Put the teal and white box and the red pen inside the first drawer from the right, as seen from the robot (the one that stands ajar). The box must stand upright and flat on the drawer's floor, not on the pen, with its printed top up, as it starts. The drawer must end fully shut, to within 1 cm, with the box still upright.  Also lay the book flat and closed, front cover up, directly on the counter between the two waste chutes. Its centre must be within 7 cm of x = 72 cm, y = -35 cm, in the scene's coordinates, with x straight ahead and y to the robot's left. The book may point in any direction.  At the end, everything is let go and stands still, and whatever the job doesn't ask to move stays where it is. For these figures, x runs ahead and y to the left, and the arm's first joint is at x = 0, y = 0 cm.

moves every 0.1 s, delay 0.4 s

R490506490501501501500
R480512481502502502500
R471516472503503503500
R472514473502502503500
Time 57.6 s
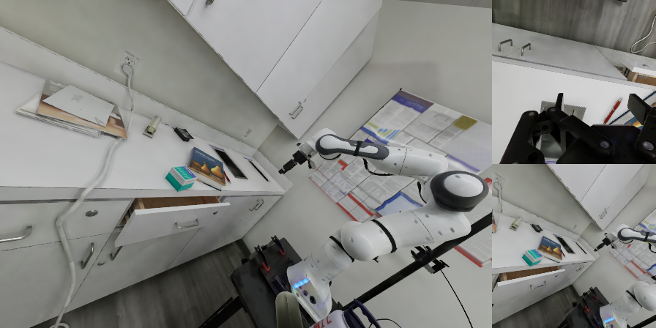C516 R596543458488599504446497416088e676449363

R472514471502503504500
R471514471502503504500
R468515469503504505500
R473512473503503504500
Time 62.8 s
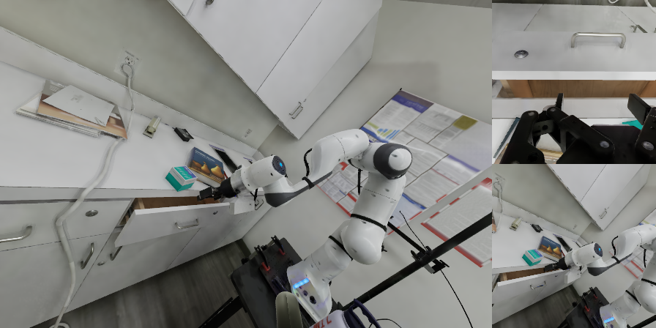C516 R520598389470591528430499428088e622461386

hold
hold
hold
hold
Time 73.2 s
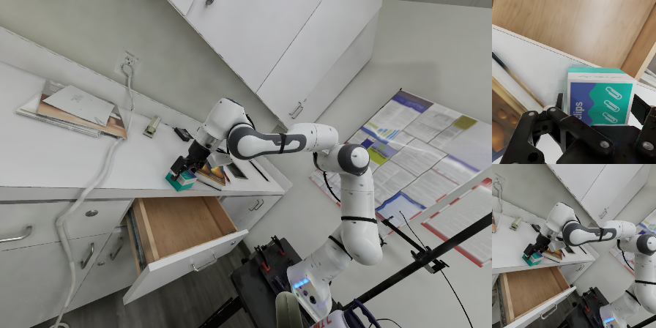C516 R489590384500600500460500408088e602482394

hold
hold
hold
R499500500500500500460
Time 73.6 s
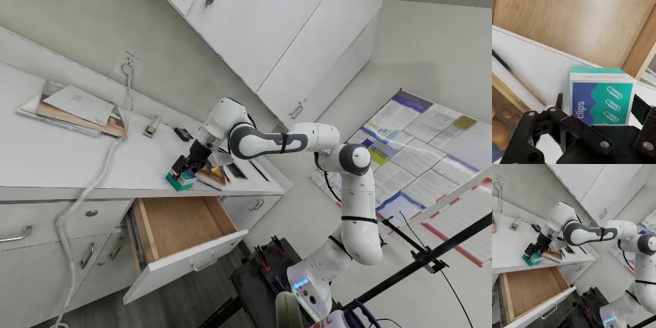C516 R490590385500600500459500409088e602481394

R499500500500500500460
R499500500500500500460
R499500500500500500460
R499501499500500500460
R499501499500500500460
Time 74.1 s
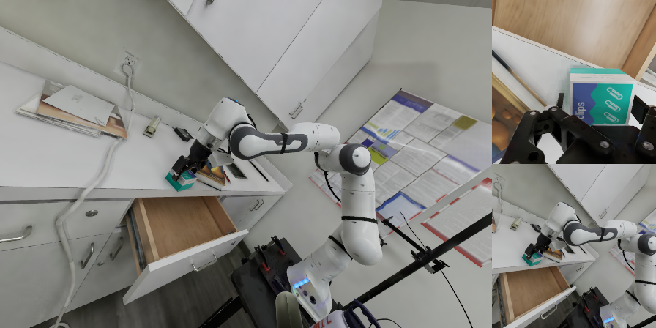C516 R490590385500600500459500409076e602481394

R499501500500500500460
R499501499
R499501499
R499501499
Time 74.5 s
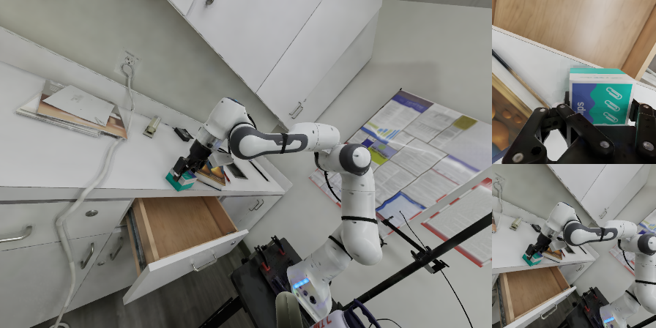C516 R490590385500600500459500409071e602481394

R499501499
R499476499
R499452499
R500453500
R503462501
R506478501
R506491500498500497490
R506496499497500497490
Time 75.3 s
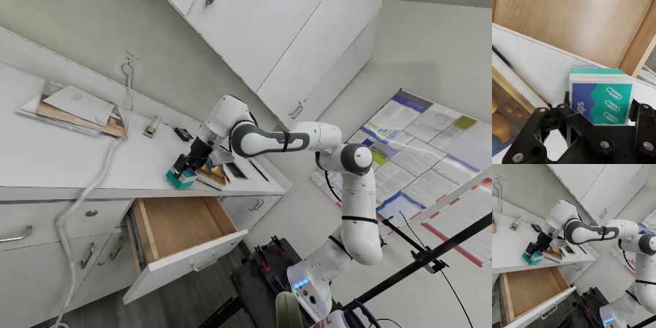C516 R489585385498600501459500409071e603480393

R506497499497500497490
R504496500498499498490
R502496500
R500496500
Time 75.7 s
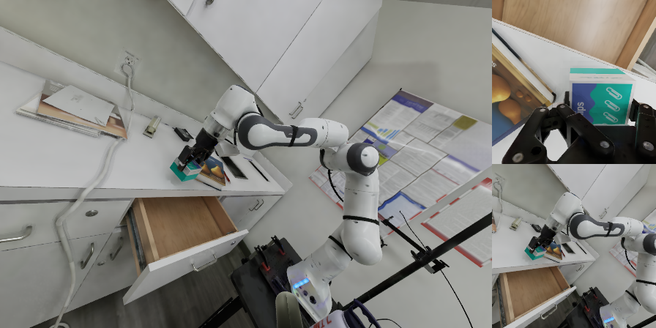C516 R488578385498600502458501409071e605477392

R499496500
R499498500
hold
hold
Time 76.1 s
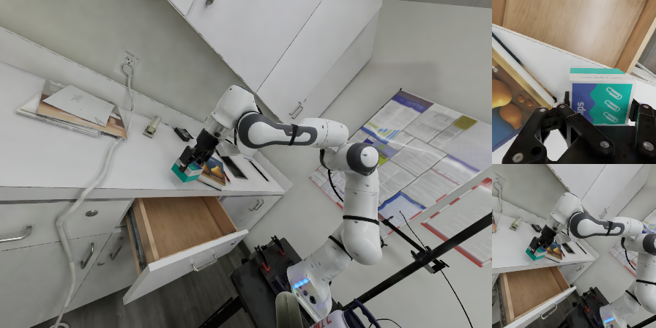C516 R490578385500600500458500409071e605477393

hold
hold
R515500500500502500490
R530500501500504500490
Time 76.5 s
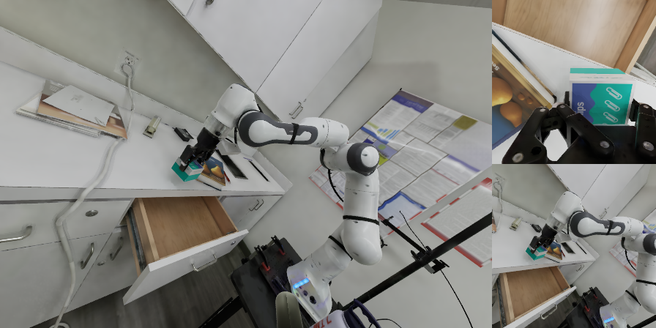C516 R490577385500600500459500409071e606477392

R544499502500505500490
R542499503501505501490
R546499504502506502490
R549499503502507502490
R553500502502508502490
R545500502502508503490
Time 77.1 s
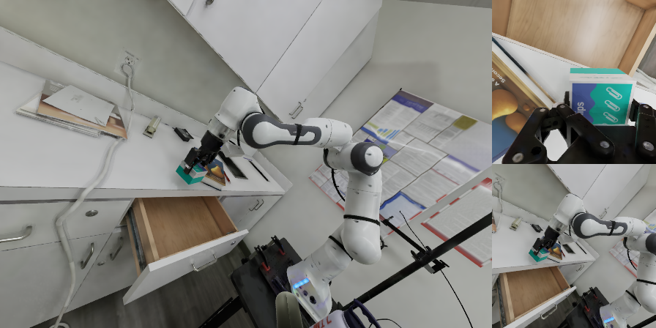C516 R496577385502600498457499410071e609474392

R547500502502508503490
R549500502502508503490
R553500503502508503490
R545499504503507503490
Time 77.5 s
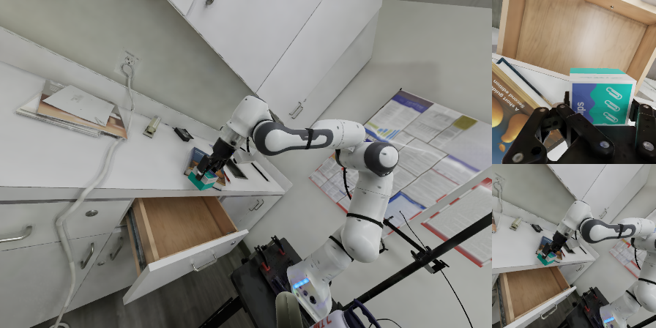C516 R508577385503600498454499411071e617466391

R545504505503507503490
R546509505503508503490
R549514505502508504490
R539512505503507504490
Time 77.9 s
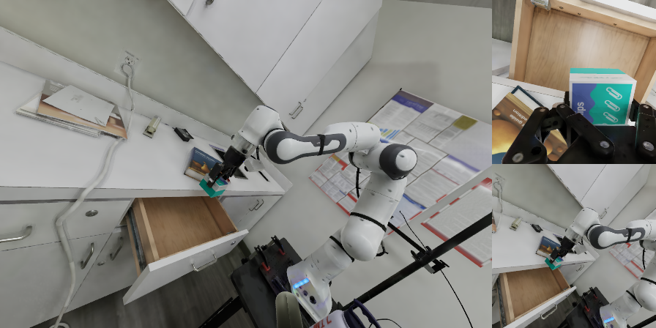C516 R522577385503600497448499415071e627458385

R531521505503506504490
R522530504503506503490
R518541503502508503490
R512536503502507503490
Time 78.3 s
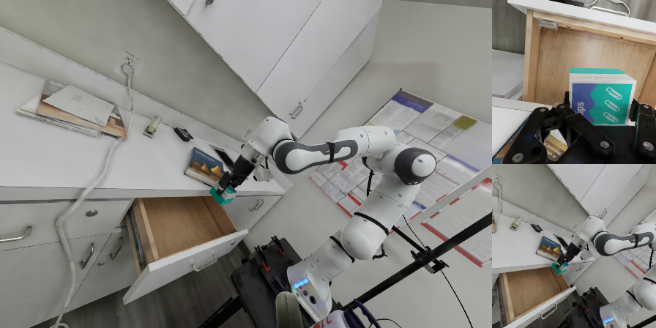C516 R534580385503600497442500419071e634454380

R506541503502507503490
R500544501501507503490
R497550499501507503490
R496544497500506502490
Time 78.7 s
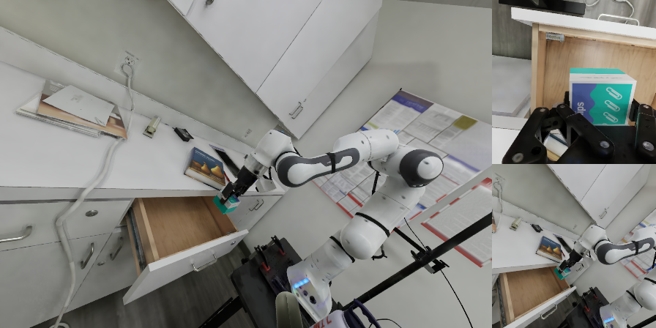C516 R540587385503600499439500421071e636453379

R495546495500505502490
R494547495500505503490
R493549495500505503490
R492542495500504503490
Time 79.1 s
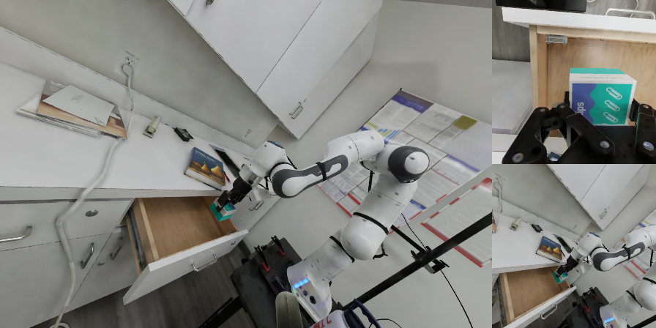C516 R542598387502600500434501425071e631456384

R491539495500503502490
R490534495500502502490
R490531495500502503490
R491527495500501503490
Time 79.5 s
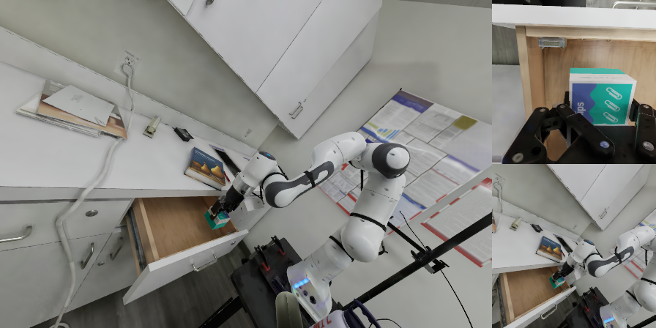C516 R543611387502600500432501427071e623462389

R492524495500501503490
R492520495
R492517495500501503490
R493516495500501503490
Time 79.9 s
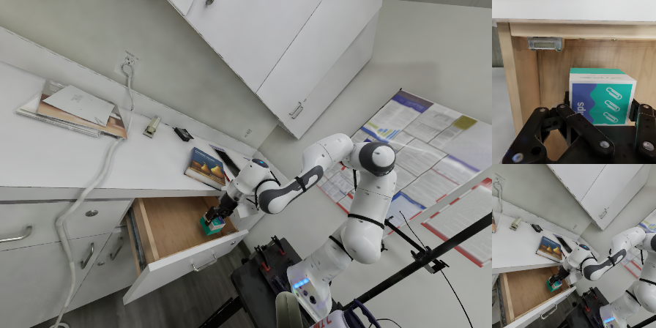C516 R543620387503600500431502428071e616467392

R493515495500501503490
R494516494
R494514494
R494511494
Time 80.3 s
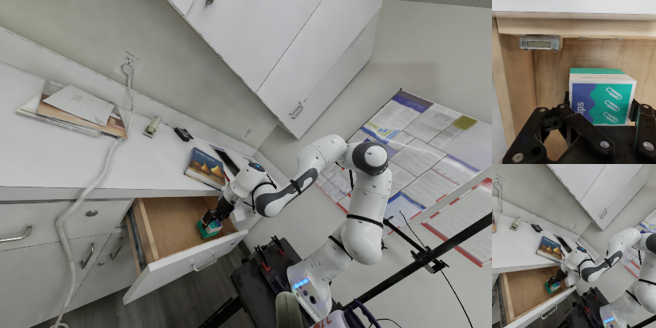C516 R543625387502600500431501428071e613470393

R494508494
R494506495
R494505495
R496505495
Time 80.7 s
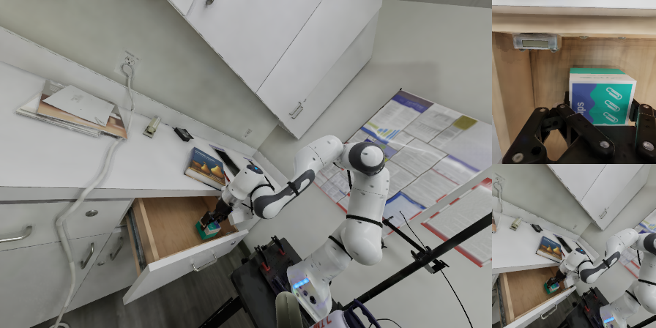C516 R543627387502600499431501428071e612471394

R498504496
R499502498
hold
hold
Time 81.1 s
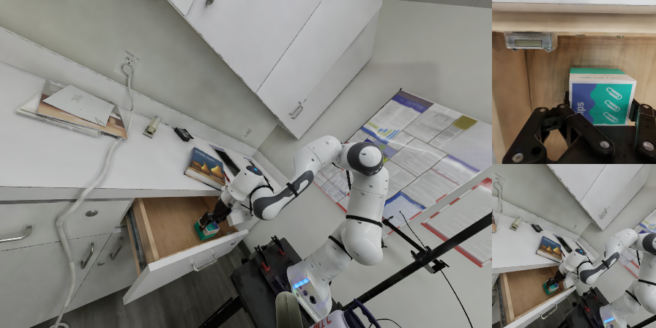C516 R541628386501600500430500428071e611472393

hold
hold
R500500501500500500517
R500500501500500500517
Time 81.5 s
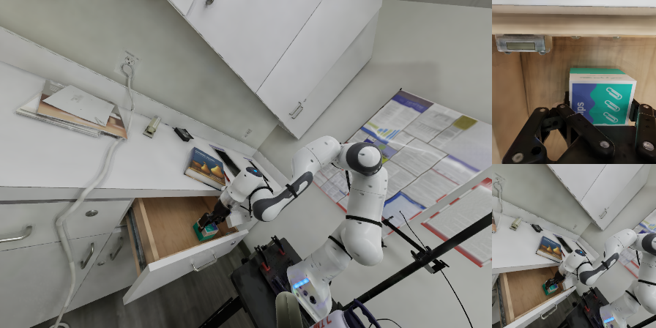C516 R541629386500600500430500429071e610473393

R500500501500500500517
R500500500500500500512
hold
hold
hold
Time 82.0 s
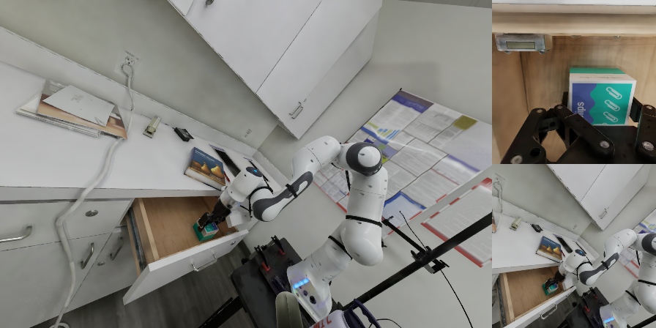C516 R541629386500600500430500429080e610473393

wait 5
R501477500
R501454500
R501432500
R507417503501501498500
R514411505502501497500
R519412505502501497500
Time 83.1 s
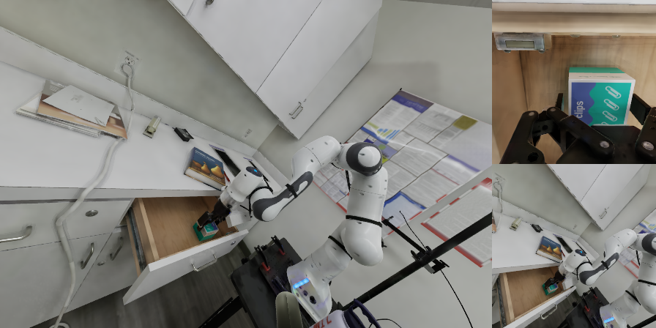C516 R539626385498600499430498429088e613470392

R521418515502501497500
R520424525501501497500
R518445537501502497500
R515463543500502497500
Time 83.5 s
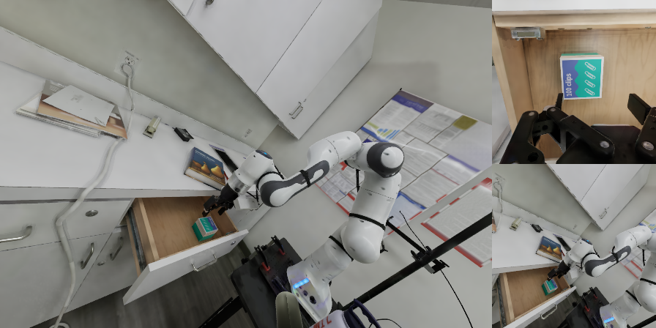C516 R535603385498600499427497431088e624461387

R511478545499501497500
R508488531498500497500
R505493531497500497500
R503495533497500497500
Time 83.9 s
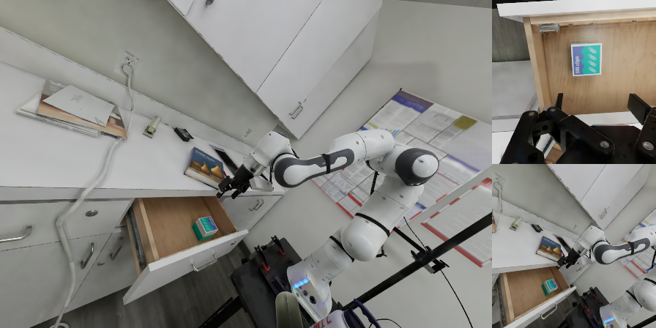C516 R537584395497600502425499434088e636454380

R501496539497500497500
R501497531497500497500
R499498533497499497500
R499498536497499497500
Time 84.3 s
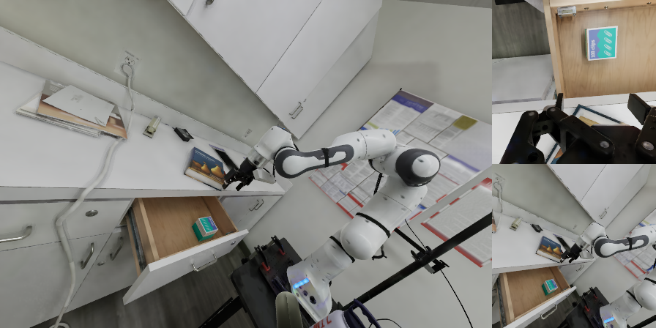C516 R538581406498600503423500436088e638453381

R498498543497499497500
R499499534498499497500
R499499536498499497500
R498499537498499497500
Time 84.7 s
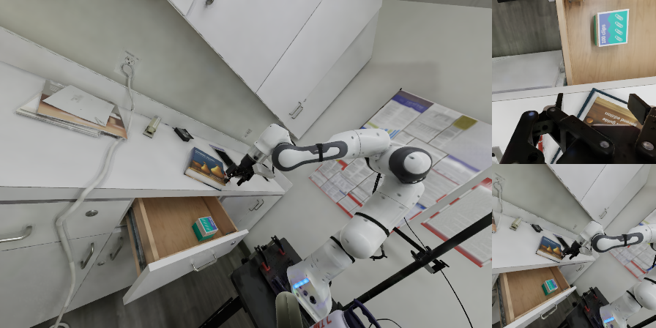C516 R538580415498600502422499438088e637454384

R498497543498499497500
R499498533497499497500
R499498535497499498500
R498499537497499498500
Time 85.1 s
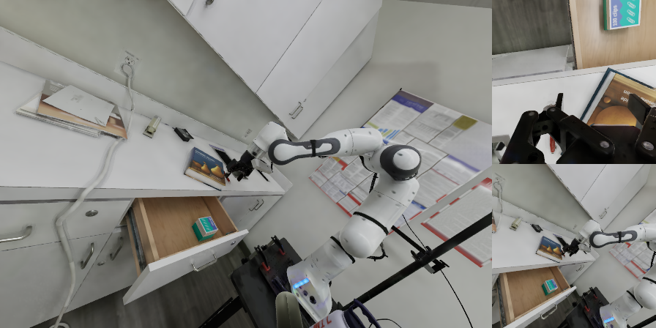C516 R537580427498600502421500439088e635456389

R498498541498499498500
R498498534498498497500
R498499530497498497500
R498499525497498497500
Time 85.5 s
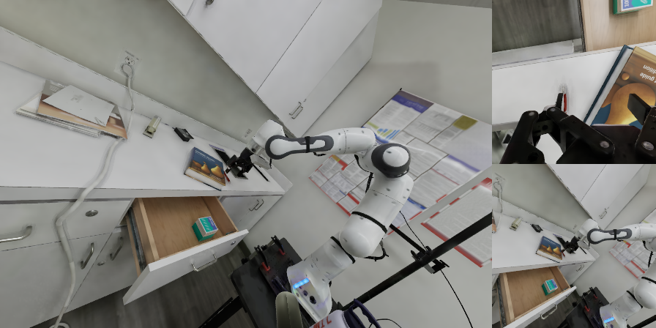C516 R536579440498600502419499441088e633458394

R499499522497498498500
R500498520498498498500
R501498517498498498500
R502498514498498498500
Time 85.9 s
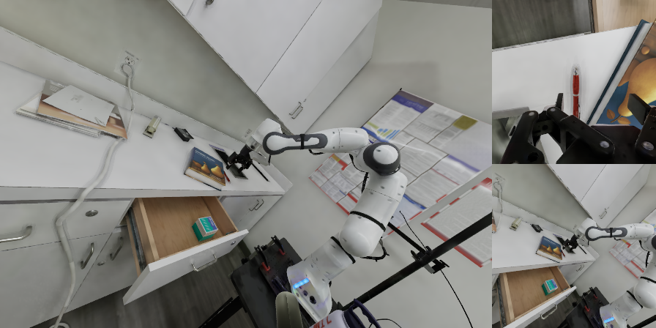C516 R535579449498600502418500442088e632460398

R502498512497498498500
R503499511497497498500
R503499511497497498500
R503499510497498498500
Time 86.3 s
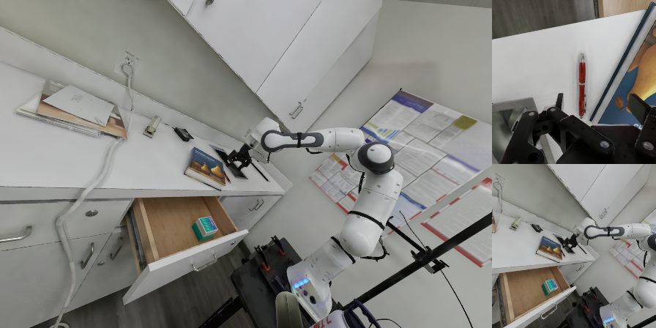C516 R534579455498600502418500443088e630462400

R503499507497498498500
R503498504497497498500
R503498502498497498500
R504498501498497498500
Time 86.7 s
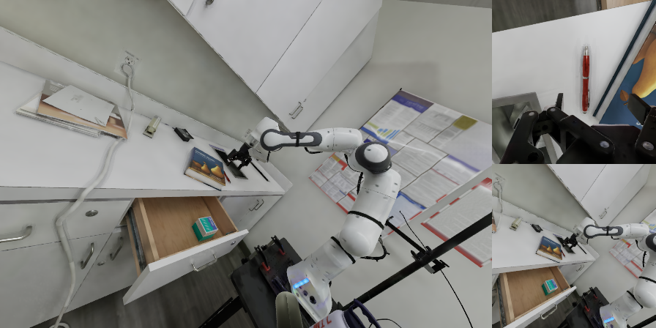C516 R534579458498600502418500443088e630463402

R504498500498497498500
R504499500498497498500
R503499501498498498500
R502499500
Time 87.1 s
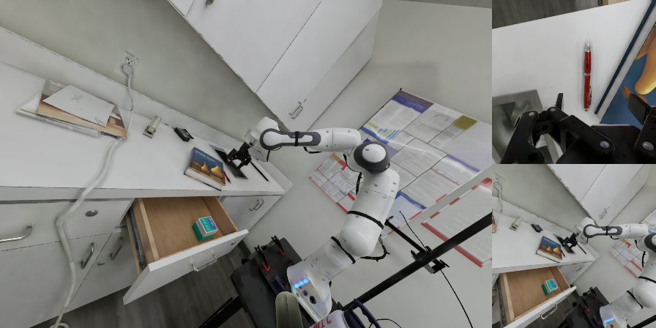C516 R533579459498600502418499443088e629464403

hold
hold
R499500498
R499500498
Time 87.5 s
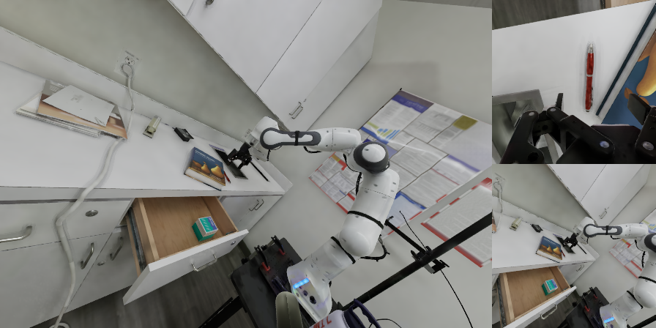C516 R535578460500600501419501442088e629464403

hold
hold
hold
hold
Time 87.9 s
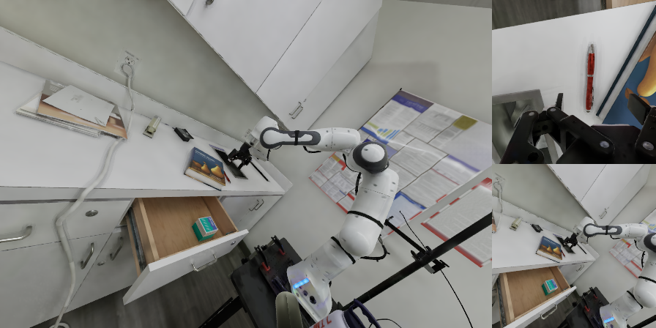C516 R535578460500600500419501441088e629464403

R500504499499500500460
R500508499499500500460
R500518499500500500460
R500525499500500500460
R499528500501500501465
R498522502501500502475
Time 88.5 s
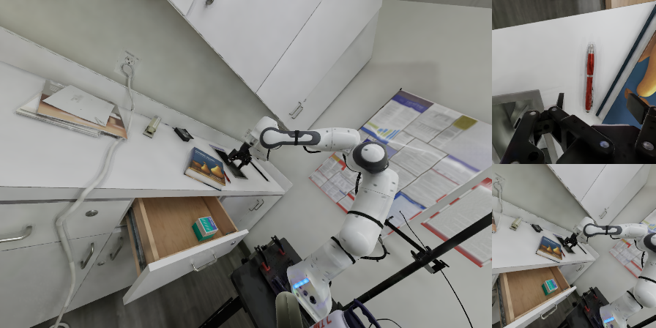C516 R535579460500600500419500441081e629464404

R498519503502500502484
R499516504503500502494
R500515505503500501500
R500514505504500501500
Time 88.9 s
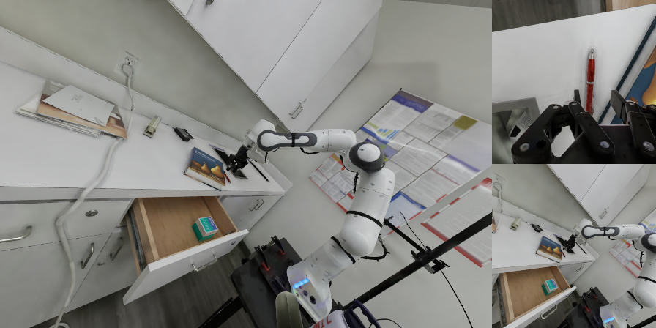C516 R535584458502600497419500441043e628466406

R500514505504499501500
R500513504504499501500
R500513504504500501500
R500511504504500501500
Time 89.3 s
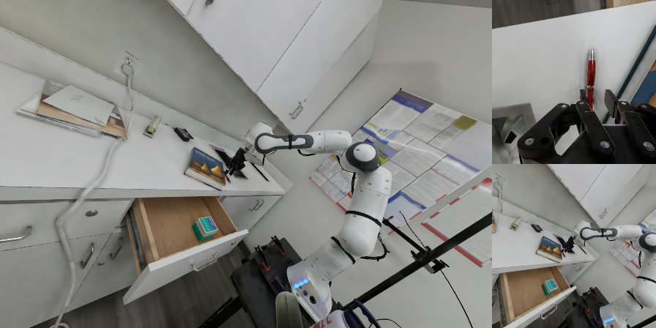C516 R535589458501600496419499442032e626468407

R500509504504500501500
R500506504504500501500
R500504503505500501500
R500503504505500501500
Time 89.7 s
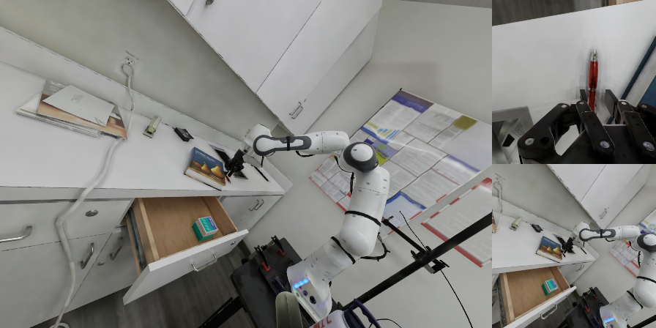C516 R535592458501600496419499441032e626469409

R500502503505500501500
R500503503504500501500
R501502501503500501500
R502501500
